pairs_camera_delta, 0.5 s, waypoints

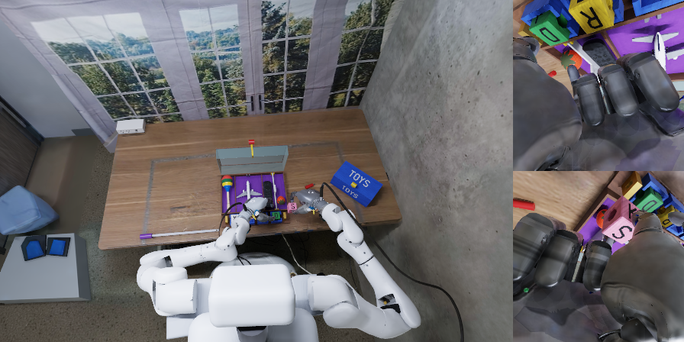R 168 163 1323, -30 52 80, 2 84 -53, 34, tips -46 -145 242, -43 -188 242, -15 -141 140, 8 -146 132, 23 -149 128. L 71 192 1359, 42 43 80, -11 -85 51, 46, tips -66 133 234, -65 187 233, -27 144 136, -6 144 133, 13 147 129. Camera 1353, 0 -51 -86

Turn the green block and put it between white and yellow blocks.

R: position x=+17 y=+6 z=+4 rotation rx=+2.6 ry=+4.9 rz=-6.0 grip=-34 | L: position x=+12 y=+25 z=+34 rotation rx=+0.2 ry=-1.2 rz=+2.9 grip=-40 thumb thumb_x=+3 thumb_y=+7 thumb_z=-2 index index_x=+2 index_y=-6 index_z=-1 ring ring_x=+0 ring_y=+0 ring_z=+0 little little_x=+0 little_y=+0 little_z=+0
